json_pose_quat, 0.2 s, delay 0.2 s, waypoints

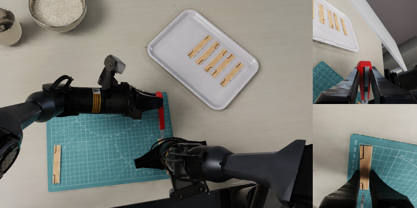R 149 -138 17, 23 1 -97, -10 100 -1, 13. L 261 -123 90, -7 -97 -24, -64 -14 76, 16. Camera -2 -1 850, 31 -15 -94, -16 -98 10
{"right": {"position": [0.149, -0.138, 0.017], "rotation": [0.115, -0.050, 0.992, 0.001], "gripper": 0.013}, "left": {"position": [0.261, -0.123, 0.090], "rotation": [0.588, 0.733, -0.287, 0.186], "gripper": 0.016}}

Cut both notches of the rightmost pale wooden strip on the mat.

{"right": {"position": [0.150, -0.137, 0.016], "rotation": [0.114, -0.047, 0.992, 0.001], "gripper": 0.000}, "left": {"position": [0.258, -0.125, 0.088], "rotation": [0.592, 0.731, -0.287, 0.183], "gripper": 0.000}}
